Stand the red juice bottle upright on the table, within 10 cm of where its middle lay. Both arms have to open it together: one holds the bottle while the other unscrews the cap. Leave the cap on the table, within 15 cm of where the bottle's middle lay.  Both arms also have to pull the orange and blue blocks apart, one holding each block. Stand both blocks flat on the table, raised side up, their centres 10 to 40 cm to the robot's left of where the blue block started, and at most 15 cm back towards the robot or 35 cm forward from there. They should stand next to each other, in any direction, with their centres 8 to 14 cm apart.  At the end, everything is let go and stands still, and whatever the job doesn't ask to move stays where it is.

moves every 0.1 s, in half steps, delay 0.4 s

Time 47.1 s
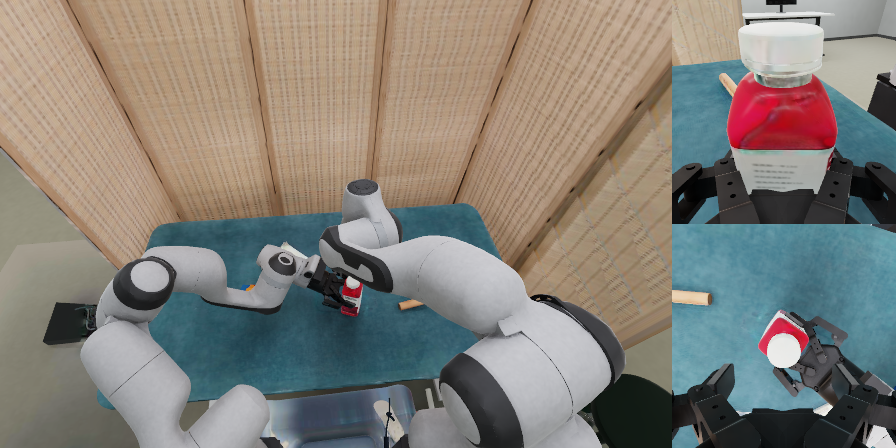C550 R513710384500600499406500465085e556604281 L517748383590534473472499404056e395656332

L498504504
L498504504
L498504504
R500510498500500498485 L500498502
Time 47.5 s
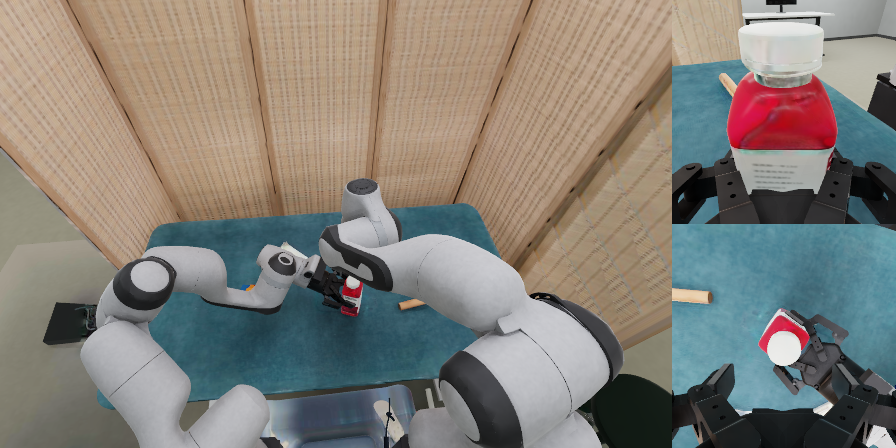C550 R513710385500600500406500465085e556604282 L517748383590534473472499404056e395656332

R500520498498502498485 L500494498
R498540496498502496485 L500494498
R499552494 L500494498
R499548494498500498500 L500494498
R501546492 L500494498
R505540492 L500494498
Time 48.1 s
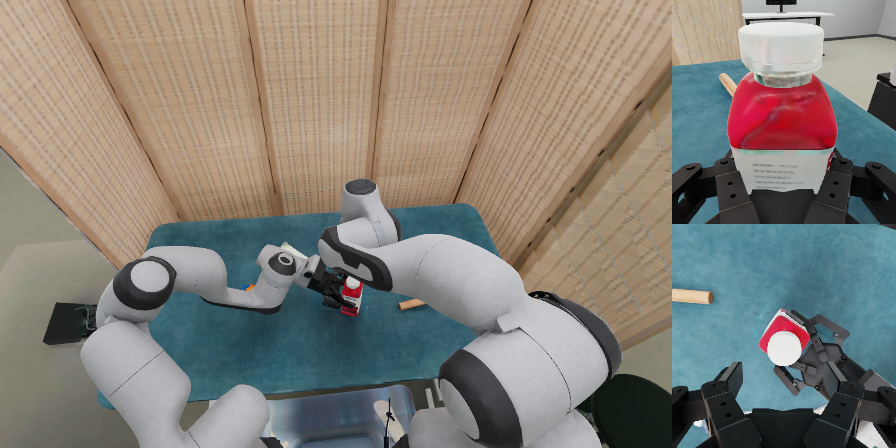C550 R512711385501600499406501466070e556604283 L517748383590534473472499404056e395656332

R507534493 L500496498
R507530491 L500496498
R507524491 L500496498
R507522491 L498496498
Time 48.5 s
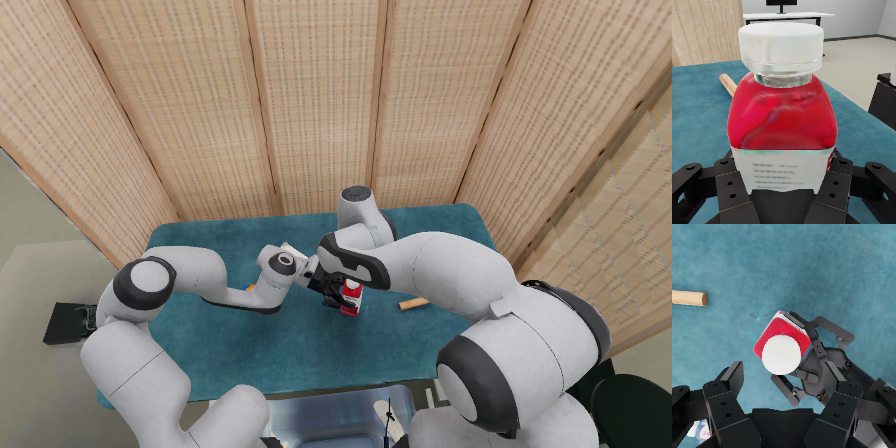C550 R512718385502600498406501466070e556605288 L517748383590534473472500404056e395656332

R507522493 L498496498
R507524493 L498496498
R505522492 L498496498
R505518490 L498496498
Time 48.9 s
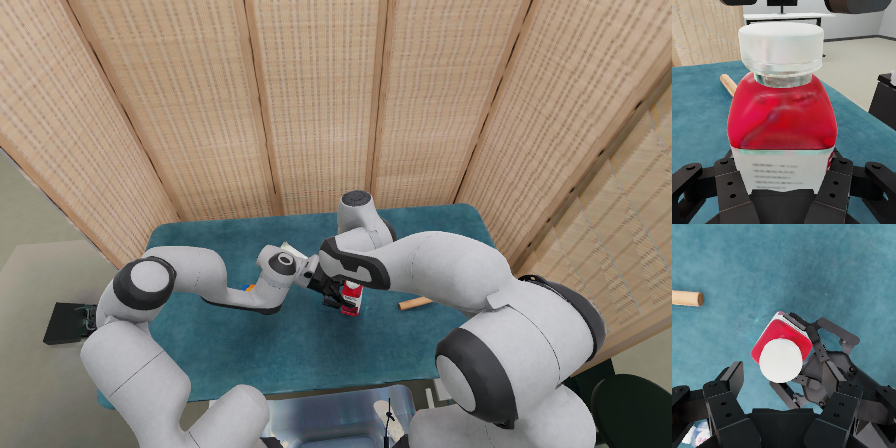C550 R512721385502600498406501465070e556605290 L517748383590534474472500404056e395656332

R505512490 L498496498
R507508491 L498496498
R507506493 L498496498
R507506493 L498496498
